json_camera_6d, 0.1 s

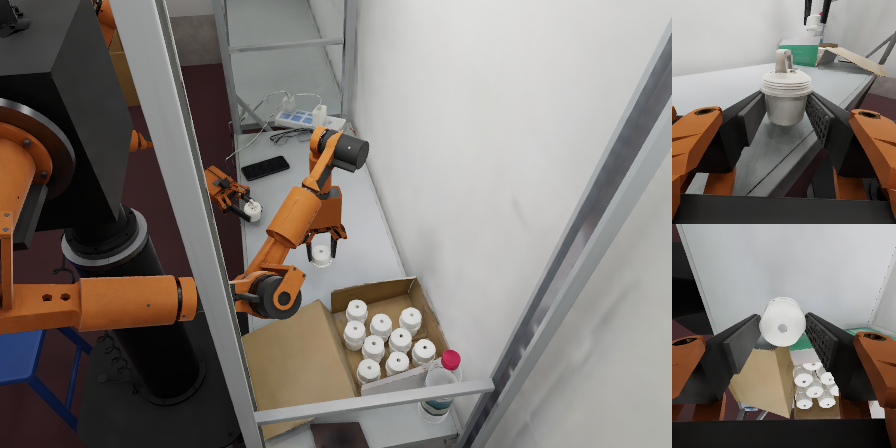R -34 69 1133, -2 69 73, 98 -13 15, 47. L -235 -33 1373, 80 56 -24, -58 58 -57, 40. Camera 1008, 1 -69 -72
{"right": {"position": [-0.034, 0.069, 1.133], "rotation": [-0.198, -0.714, 0.672, 0.980, -0.132, 0.148], "gripper": 0.047}, "left": {"position": [-0.235, -0.033, 1.373], "rotation": [0.179, -0.591, -0.787, -0.579, 0.583, -0.570], "gripper": 0.040}}

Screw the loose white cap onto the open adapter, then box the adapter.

{"right": {"position": [-0.034, 0.069, 1.133], "rotation": [-0.198, -0.714, 0.672, 0.980, -0.132, 0.148], "gripper": 0.033}, "left": {"position": [-0.207, -0.011, 1.344], "rotation": [0.167, -0.577, -0.799, -0.654, 0.541, -0.528], "gripper": 0.027}}
